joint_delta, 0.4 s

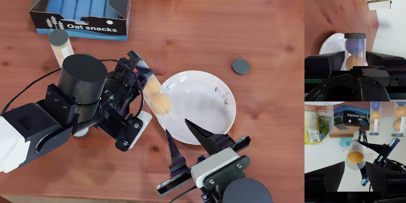R joints 63 71 19 42 33 4, 226 -36 173, 84 52 -15, -52 85 -1, 37. L joints -41 81 48 3 3 96, 324 28 169, 64 -58 -50, 32 -40 86, 41. Camera -3 6 741, 44 1 -90, 4 -100 1

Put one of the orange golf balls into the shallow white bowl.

R496501500510487495499 L500500500500500500459
